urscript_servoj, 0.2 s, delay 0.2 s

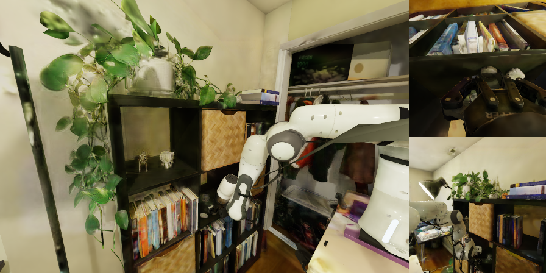R joints 25 88 -15 -80 2 192 32, 663 126 -711, 44 -5 -90, 12 99 1, 40. Camera 66 683 -46, 77 -61 -19, -61 -79 2
servoj([0.4311, 1.5386, -0.2610, -1.3995, 0.0333, 3.3464, 0.5584])
rq_move(139)

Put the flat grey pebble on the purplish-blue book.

servoj([0.4432, 1.4941, -0.2626, -1.4650, 0.0278, 3.3621, 0.5530])
rq_move(255)
